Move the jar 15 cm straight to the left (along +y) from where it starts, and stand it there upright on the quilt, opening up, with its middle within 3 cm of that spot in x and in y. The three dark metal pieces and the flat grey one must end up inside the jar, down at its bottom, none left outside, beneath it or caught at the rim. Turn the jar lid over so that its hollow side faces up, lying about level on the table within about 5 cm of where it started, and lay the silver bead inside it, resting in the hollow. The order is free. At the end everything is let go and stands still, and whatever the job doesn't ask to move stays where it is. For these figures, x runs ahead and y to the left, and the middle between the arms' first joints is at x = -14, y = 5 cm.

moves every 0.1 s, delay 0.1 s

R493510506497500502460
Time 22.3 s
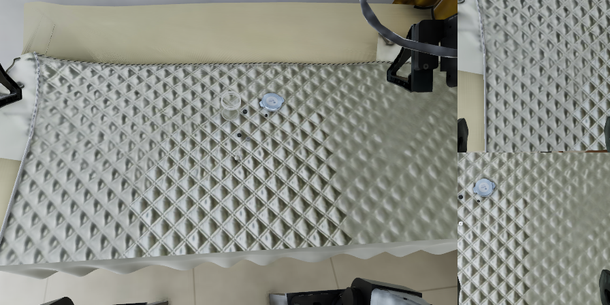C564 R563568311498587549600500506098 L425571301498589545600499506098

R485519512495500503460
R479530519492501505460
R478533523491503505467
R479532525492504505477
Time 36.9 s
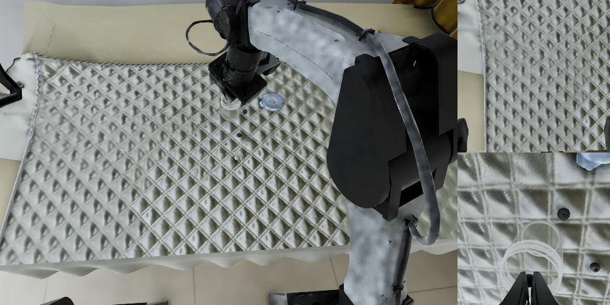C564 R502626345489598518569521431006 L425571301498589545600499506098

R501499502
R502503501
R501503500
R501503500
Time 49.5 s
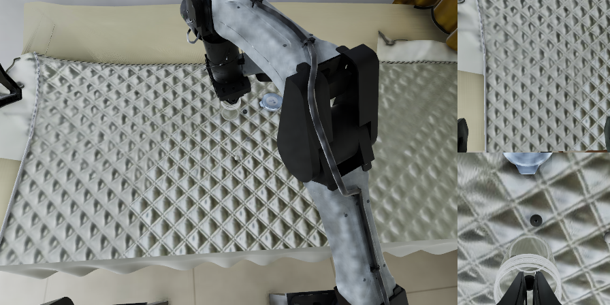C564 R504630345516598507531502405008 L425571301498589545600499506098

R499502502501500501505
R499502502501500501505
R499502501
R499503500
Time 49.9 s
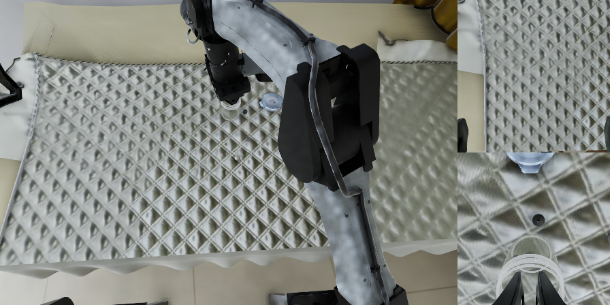C564 R504629346515598508531503405012 L425571301498589545600499506098

R499503500
R500502501
R499490500
R500479500
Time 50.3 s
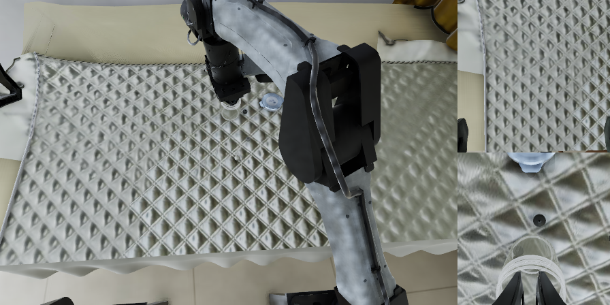C564 R504630346515598508531503405012 L425571301498589545600499506098

R499469499
R501466498
R508476486495499501514
R514488475490498502514
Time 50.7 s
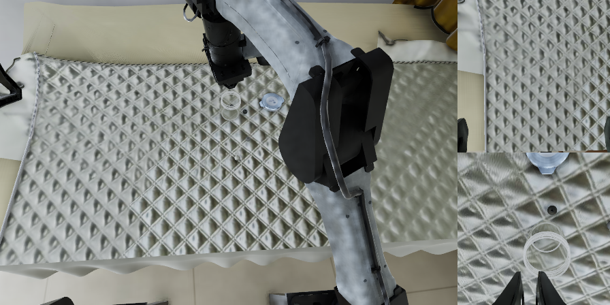C564 R502616348511598515531511406019 L425571301498589545600499506098

R517496466487496504507
R516488467489495508500
R514496469493495511500
R510510472495495511500
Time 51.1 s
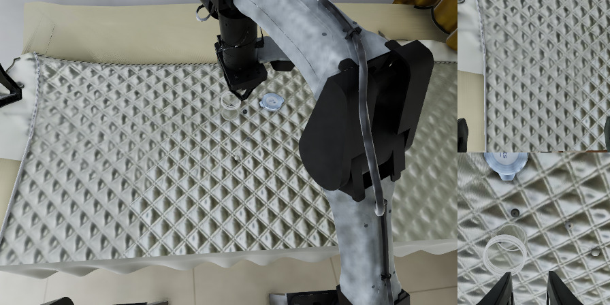C564 R509614337508600503533500406025 L425571301498589545600499506098

R505530478497496509500
R499541489499497506500
R496542497501497505500
R496539501503498504500
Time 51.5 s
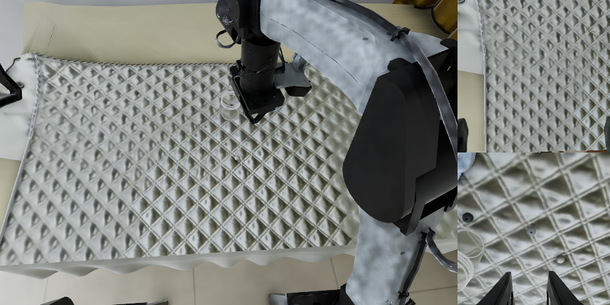C564 R514624328504600497535496406025 L425571301498589545600499506098

R496532502504498504500
R497525503504499504500
R496514505504499504500
R496512506503499503500
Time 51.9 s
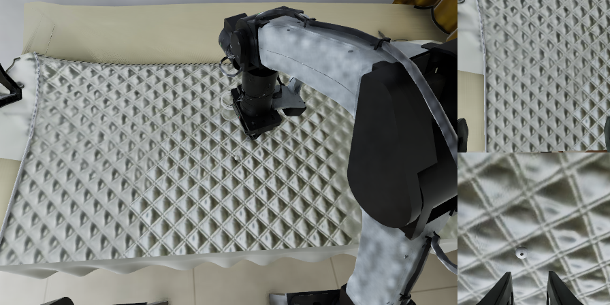C564 R514634326502600498535497406025 L425571301498589545600499506098

R496512506502499503500
R497513504
R498514502
R499514501
